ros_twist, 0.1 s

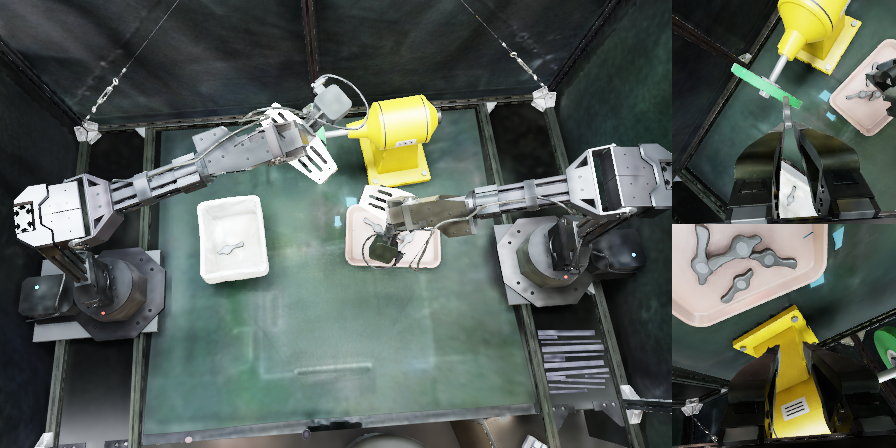R 142 -135 119, 48 6 -88, 33 92 23, 24. L 203 17 276, 45 -25 -86, -75 -63 -20, 8. Camera -221 -6 1044, 32 -1 -95, -7 -100 -1

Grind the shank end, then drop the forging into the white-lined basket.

right_twist: {linear: {x: -0.008, y: -0.012, z: -0.023}, angular: {x: -0.29, y: 0.41, z: 0.56}}
right_gripper: {position: 0.024}
left_twist: {linear: {x: -0.021, y: -0.022, z: -0.027}, angular: {x: 0.24, y: -0.38, z: 0.52}}
left_gripper: {position: 0.000}
